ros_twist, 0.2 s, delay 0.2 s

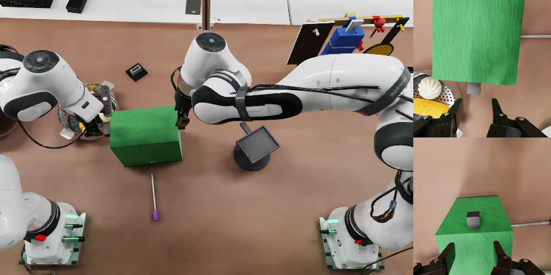R 317 90 255, -2 28 -96, -99 -10 -1, 57. L 273 354 248, 4 -3 -100, -98 -20 -4, 42. Camera -151 -7 1105, 42 0 -91, 2 -100 1

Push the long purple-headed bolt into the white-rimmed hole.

right_twist: {linear: {x: -0.016, y: 0.134, z: -0.001}, angular: {x: 0.44, y: 0.07, z: 0.03}}
right_gripper: {position: 0.056}
left_twist: {linear: {x: -0.044, y: -0.029, z: -0.001}, angular: {x: 0.27, y: -0.02, z: 0.35}}
left_gripper: {position: 0.042}
